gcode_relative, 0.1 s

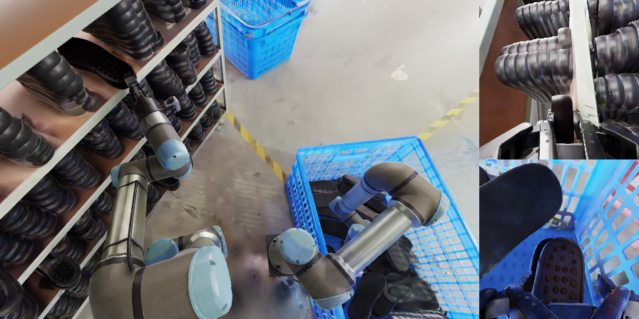R -125 -478 130, -64 25 -73, 8 96 25, 88. L 470 259 908, 88 47 5, 3 5 -100, 29. Camera -117 -40 1452, 47 -2 -88, -8 -100 -2

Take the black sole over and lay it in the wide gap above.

T1 G91 G1 X-6.4 Y3.7 Z2.7 A-3.2 B2.5 C-0.1 S87.6
T2 G91 G1 X0.0 Y0.0 Z0.0 A0.0 B0.0 C0.0 S18.6
